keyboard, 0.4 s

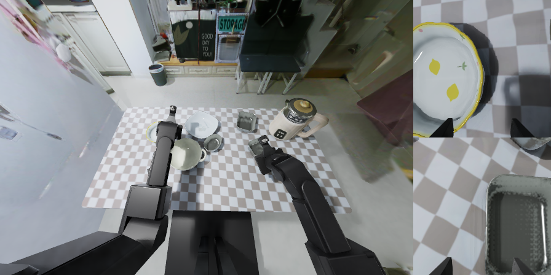R 227 505 199, -10 80 59, 90 -18 39, 41. L -184 508 331, -25 82 51, 95 30 -2, 40. Base. Camera 615, -1 87 50, 100 1 0

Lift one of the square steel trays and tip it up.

R> x1 L> a8 f30 w17 k4 q1
